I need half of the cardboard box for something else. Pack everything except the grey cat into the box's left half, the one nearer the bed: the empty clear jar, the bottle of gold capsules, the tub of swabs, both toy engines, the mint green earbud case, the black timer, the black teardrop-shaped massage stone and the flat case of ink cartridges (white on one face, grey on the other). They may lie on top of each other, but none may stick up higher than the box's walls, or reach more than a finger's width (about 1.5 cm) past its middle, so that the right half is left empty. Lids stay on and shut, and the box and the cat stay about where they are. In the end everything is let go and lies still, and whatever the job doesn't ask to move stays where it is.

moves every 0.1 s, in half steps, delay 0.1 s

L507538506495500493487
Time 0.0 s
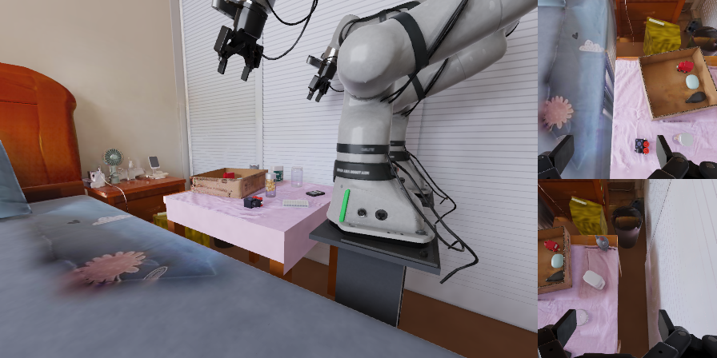C511 R548458532463588529558497581089e664409435 L471457419462588527558500582089e606408352

L511578513491500488487
L514618520483502479490
L514626525482502475500
L514628527478502470500
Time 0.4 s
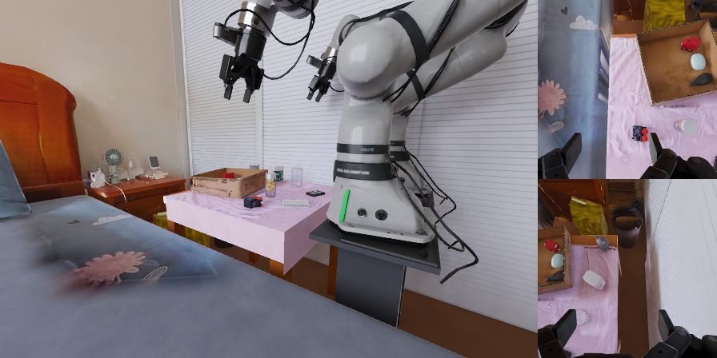C511 R548458532463588529558497581089e664409435 L474476422473594519558500581076e598400356

L513628527477502468500
L514626525477500468500
L512624525479500467500
L514620525481502473500
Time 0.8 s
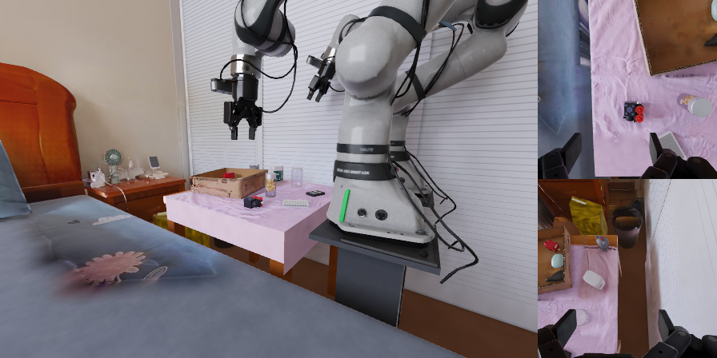C511 R548458532463588529558497581089e664409435 L478504426497600502559500580076e572385371

L514618525482502475500
L510598520487502483500
L506580515491500488500
L500536506
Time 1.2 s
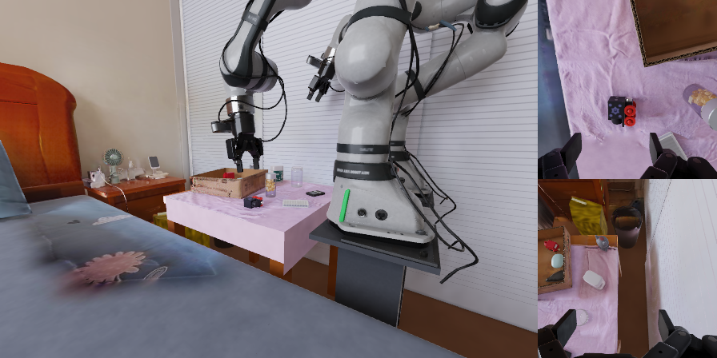C511 R548458532463588529558497581089e664409435 L481527430514599491560499580076e546381387

L499508503
L496492501
hold
hold
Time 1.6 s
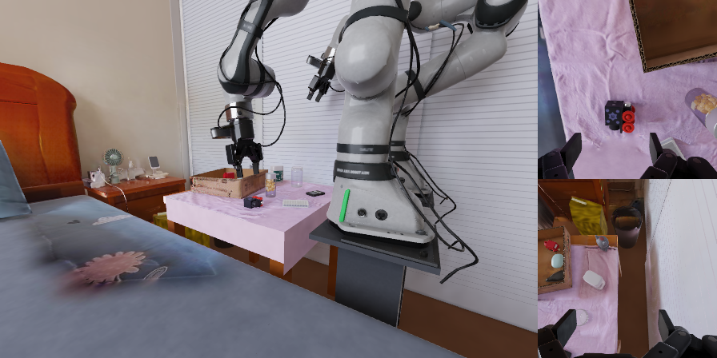C511 R548458532463588529558497581089e664409435 L481529431515598490560499580076e541381389

hold
hold
L506534498501502502500
L509564495501506502500
L512586491
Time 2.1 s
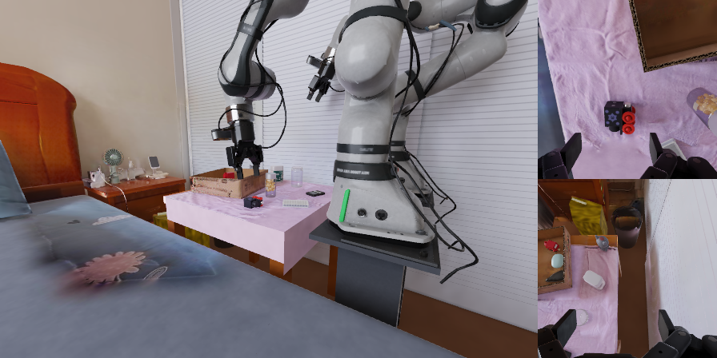C511 R548458532463588529558497581089e664409435 L482533431514598490561499579076e539382391

L506578493500504500500
L502556495
L503544497
L501528497
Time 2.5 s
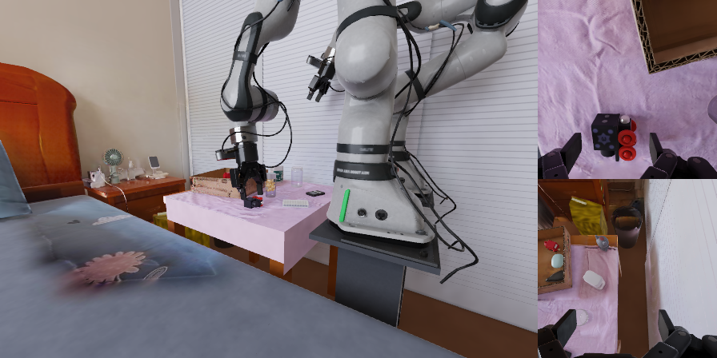C511 R548458532463588529558497581089e664409435 L484548429514598490563499577076e526386397

L501522497
L497510499
hold
hold
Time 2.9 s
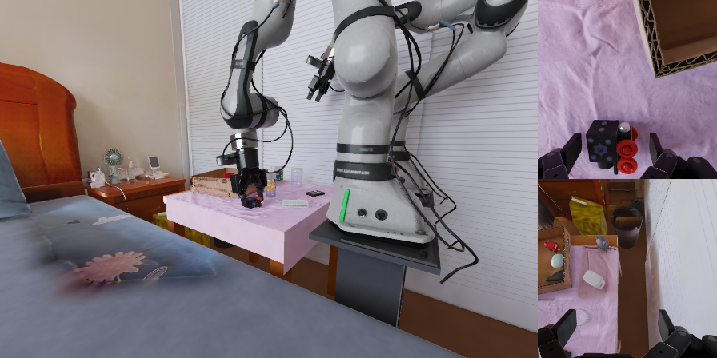C511 R548458532463588529558497581089e664409435 L484552429514598490563499577076e522388399

hold
hold
L500500500500500500460
L500500500500500500460
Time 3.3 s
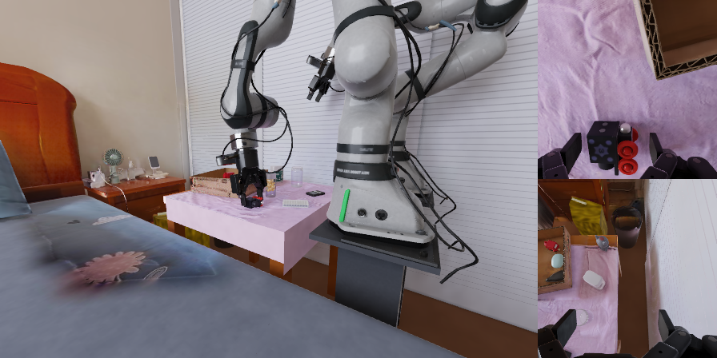C511 R548458532463588529558497581089e664409435 L484552429514598490563499577075e522388399

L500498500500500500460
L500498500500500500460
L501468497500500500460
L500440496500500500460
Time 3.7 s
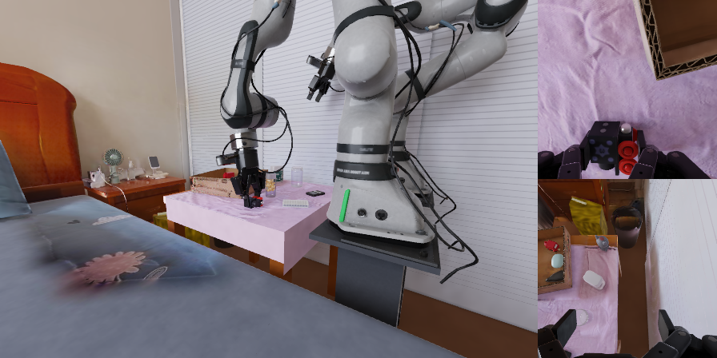C511 R548458532463588529558497581089e664409435 L484552429514598490563499577050e524387398

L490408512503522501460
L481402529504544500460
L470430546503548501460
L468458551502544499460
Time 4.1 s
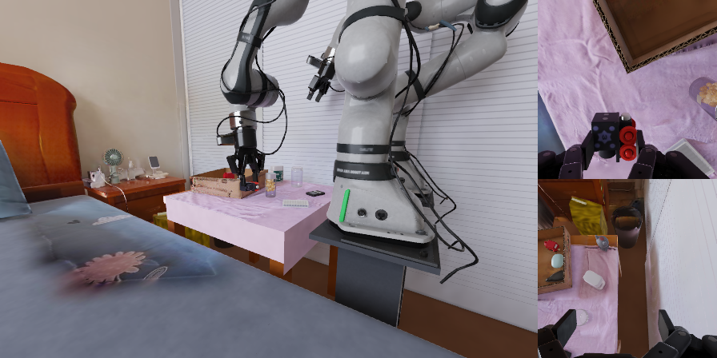C511 R548458532463588529558497581089e664409435 L481534433510599489578499562043e537383392

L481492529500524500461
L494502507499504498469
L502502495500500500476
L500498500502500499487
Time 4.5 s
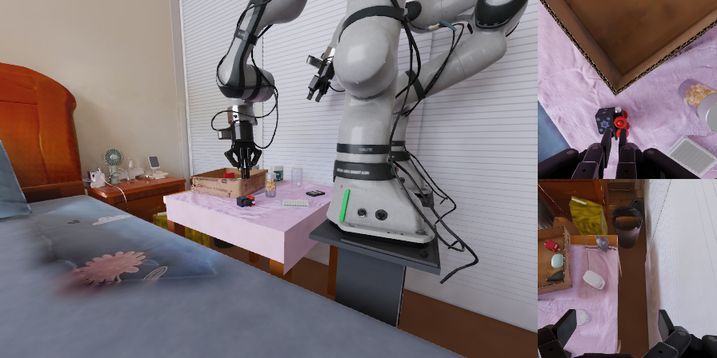C511 R548458532463588529558497581089e664409435 L478531438508599488587499550008e537383393

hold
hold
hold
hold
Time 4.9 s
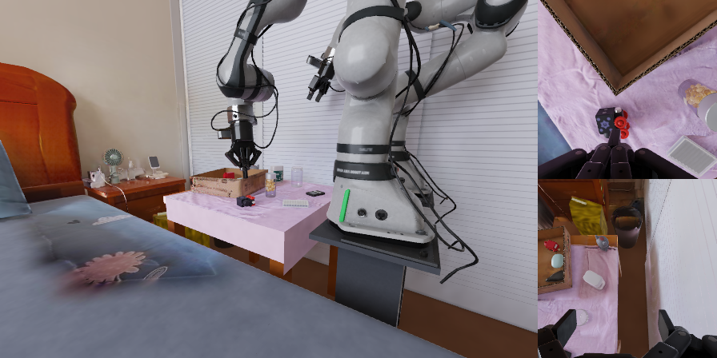C511 R548458532463588529558497581089e664409435 L477531438508599488587499550000e537382393

L500500500500500500540
L500500500500500500540
L498516488498498501540
L496530478498496501540
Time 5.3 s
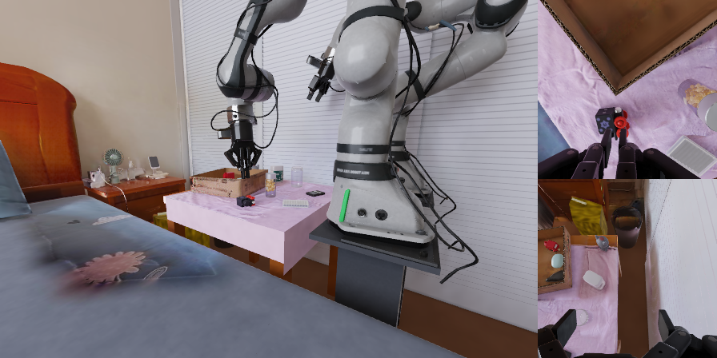C511 R548458532463588529558497581089e664409435 L478531438509599488586498550019e536383393

L494552474497494499540
L497560480497494499540
L498556490497496499533
L500548494498496501523
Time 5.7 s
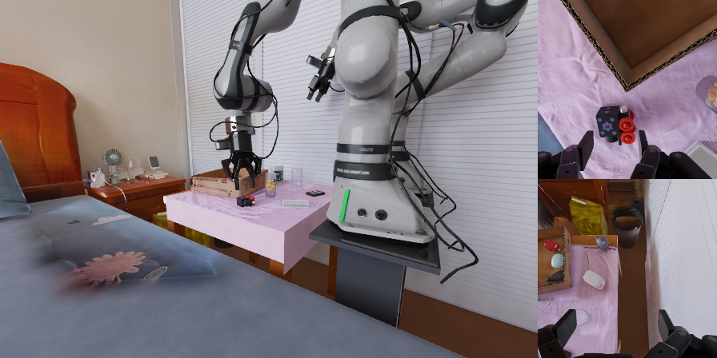C511 R548458532463588529558497581089e664409435 L478541433511599487584498554058e529385396

L499538496498498501513
L500534496
L499526498
L499520498
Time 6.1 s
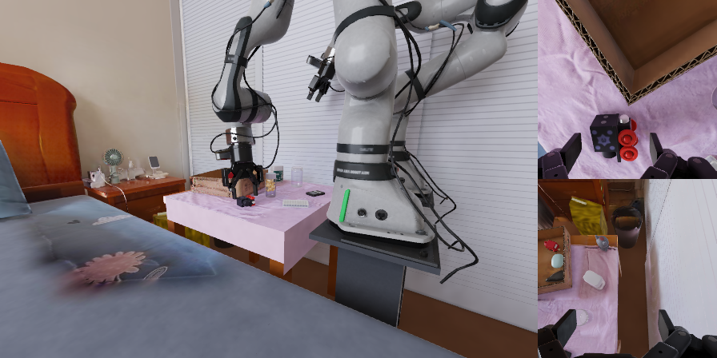C511 R548458532463588529558497581089e664409435 L478549432511598486584499555076e523388399

L500516500
L500516500
L498510501
L496504501
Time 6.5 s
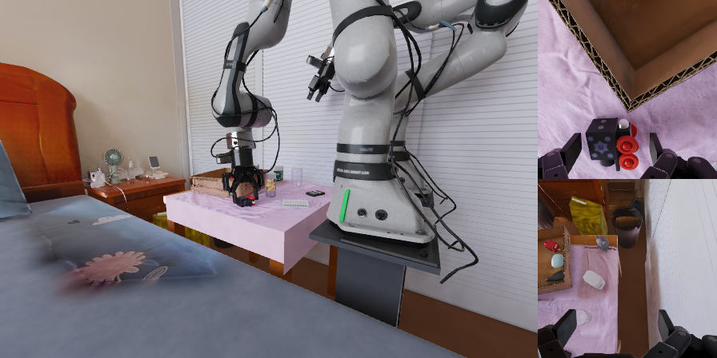C511 R548458532463588529558497581089e664409435 L478552431511598486584499555076e520389401

hold
hold
hold
hold
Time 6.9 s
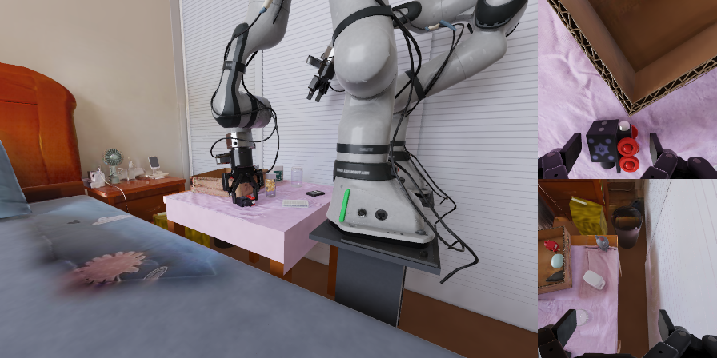C511 R548458532463588529558497581089e664409435 L478552432511598486584499555076e520390401

hold
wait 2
L500500500500500500460
L500500500500500500460
L500500500500500500460
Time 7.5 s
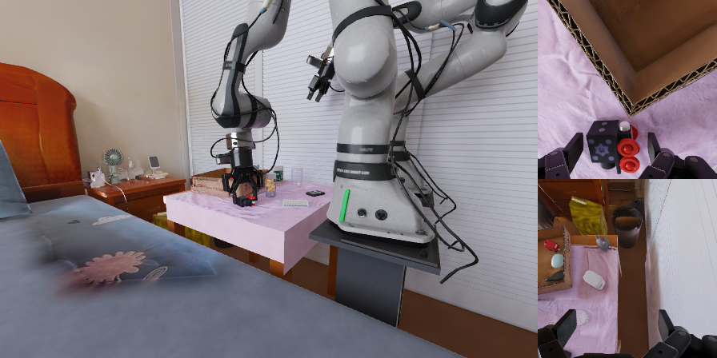C511 R548458532463588529558497581089e664409435 L478552432510598486584499555068e520390401

L500500500500500500460
L502456495501504502460
L505414490501508502460
L501384497502522499460
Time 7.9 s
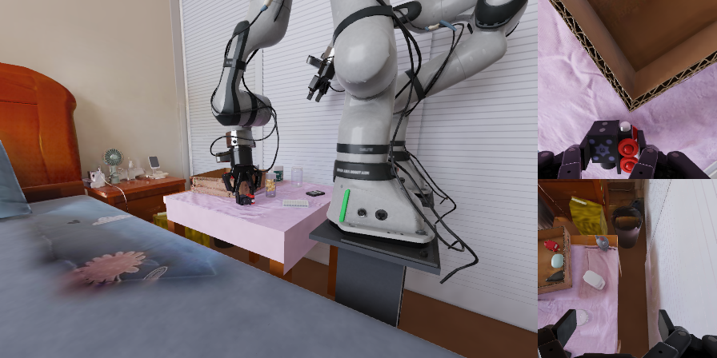C511 R548458532463588529558497581089e664409435 L478548431509599486585500553050e523388399

L497390510502534499460
L496448512502520499490
L503488503
L504510499
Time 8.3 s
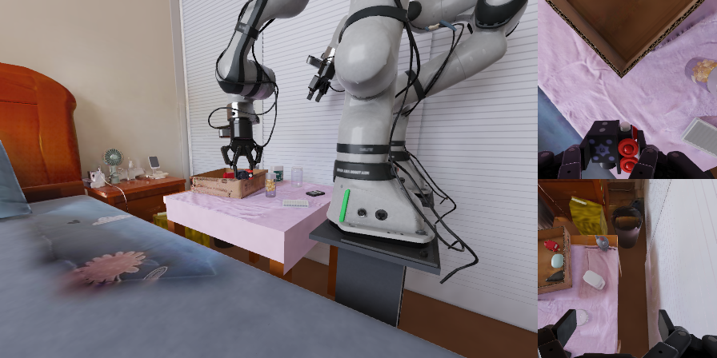C511 R548458532463588529558497581089e664409435 L477530432506599485592500539050e540382390

hold
hold
hold
hold
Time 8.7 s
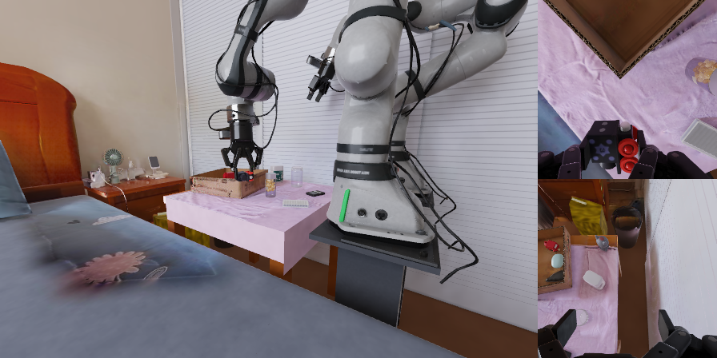C511 R548458532463588529558497581089e664409435 L477531433507599485592500539050e539382391

L486480525502518499490
L471462552502536499490
L451468590500550500490
L440490606498560501490
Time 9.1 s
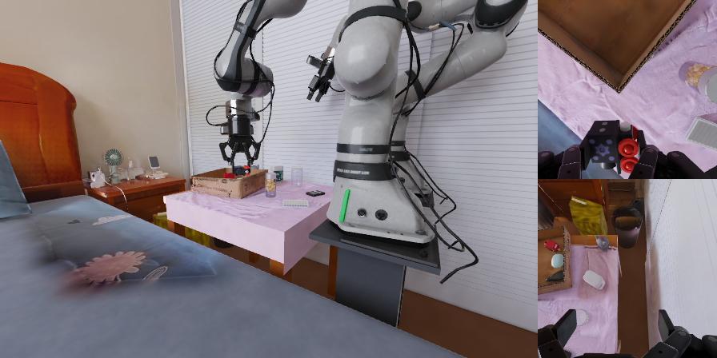C511 R548458532463588529558497581089e664409435 L474527438505599486597499526050e540382391

L432510614497562499490
L429506611496560500490
L434522596496552501490
L442548584496544501490
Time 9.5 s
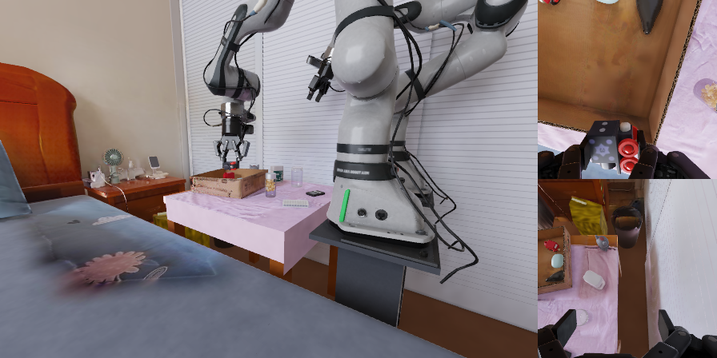C511 R548458532463588529558497581089e664409435 L460526463497599484597499475050e525388403

L464584540497524499490
L477590507498508501490
L489570489
L494552496
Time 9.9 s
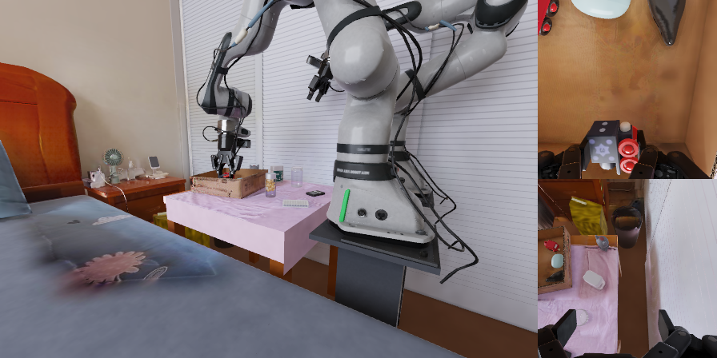C511 R548458532463588529558497581089e664409435 L453542470495598483592498460050e513397412

L496534500
L495526498
L496512500
L498504501
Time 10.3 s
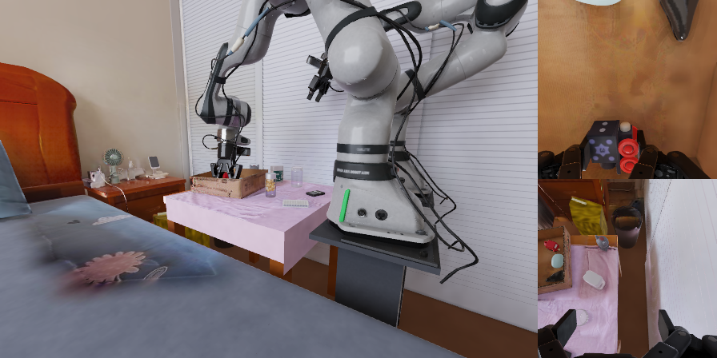C511 R548458532463588529558497581089e664409435 L453549469494598483592498460050e509401414

hold
hold
hold
hold
hold
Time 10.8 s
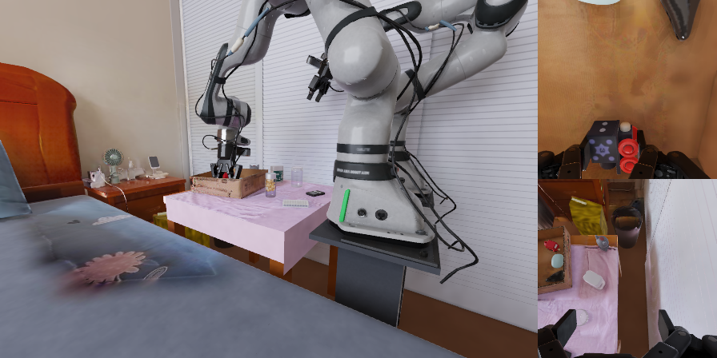C511 R548458532463588529558497581089e664409435 L453549469494598483592499460050e509401414

hold
hold
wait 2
L500500500500500500514
L500500500500500500506
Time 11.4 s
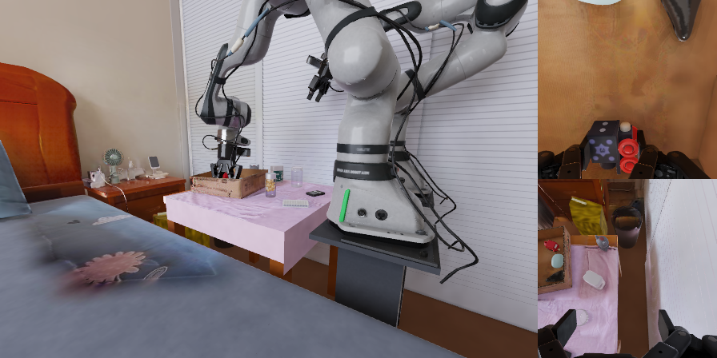C511 R548458532463588529558497581089e664409435 L453549469494598483592499460050e510401414

L501460502500500500506
L501420504
L503380520504514494500
L505374536507528491500
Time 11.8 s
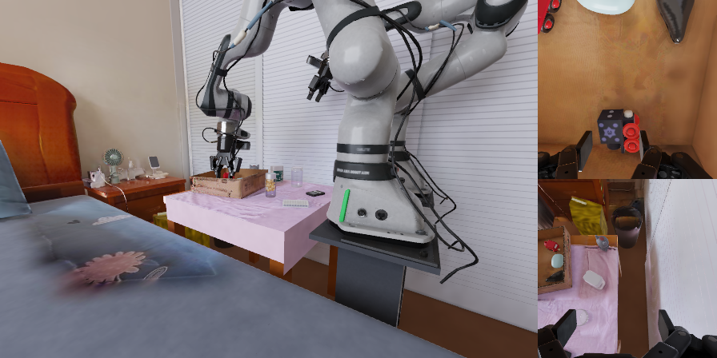C511 R548458532463588529558497581089e664409435 L452538471493598484591500458056e513397412

L501416581510540488500
L499452614511548485500
L496484634511546485500
L488488625511542489500
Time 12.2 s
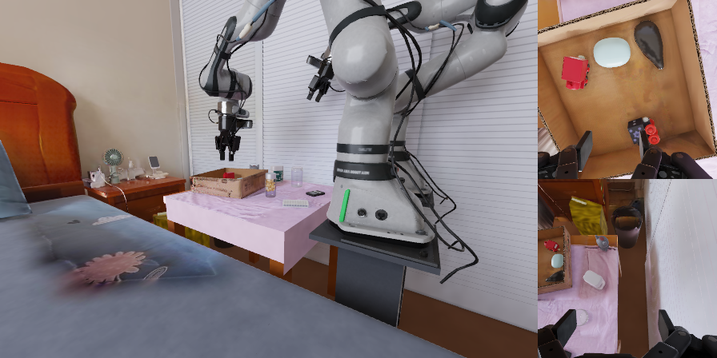C511 R548458532463588529558497581089e664409435 L452522486496600492576498435056e517394409

L492486602508530493500
L499486586504520494500
L499492543501510497500
L498496511
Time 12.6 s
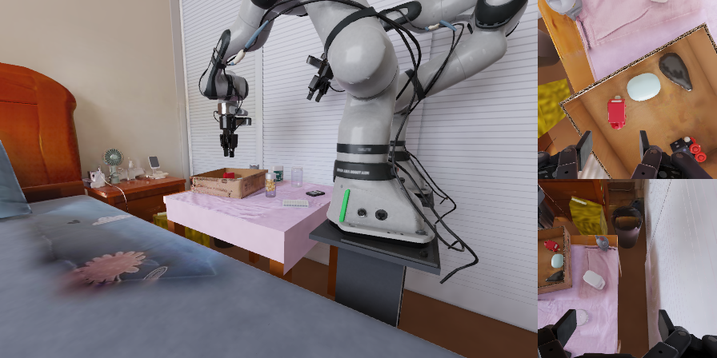C511 R548458532463588529558497581089e664409435 L451520510500600499558499418056e509402417

L499500492
hold
hold
hold
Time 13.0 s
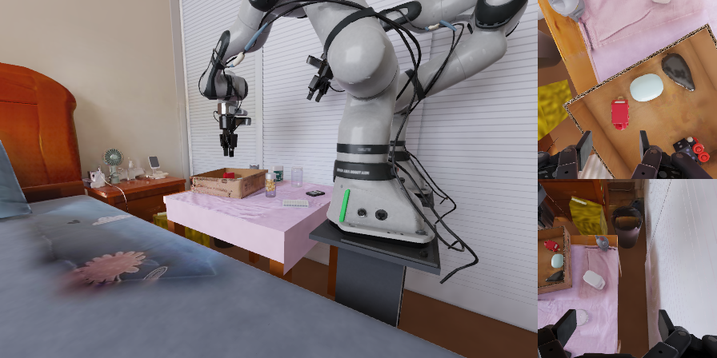C511 R548458532463588529558497581089e664409435 L450520510500600499558499418056e508404418

L503530501502498499500
L501562502
L499586503500496500500
L497580503
L497554503
